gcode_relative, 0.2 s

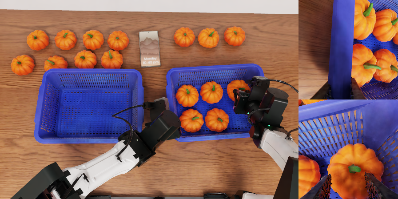R 379 -296 71, 78 7 -62, -2 -99 -14, 35. L 269 -49 92, 53 -45 -72, 6 -82 56, 17. Camera 46 35 896, 35 -1 -94, 1 -100 1

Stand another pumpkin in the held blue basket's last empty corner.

T1 G91 G1 X24.9 Y-2.1 Z32.4 A-1.7 B1.8 C-3.1 S35.5
T2 G91 G1 X0.0 Y0.0 Z0.0 A0.0 B0.0 C0.0 S0.0
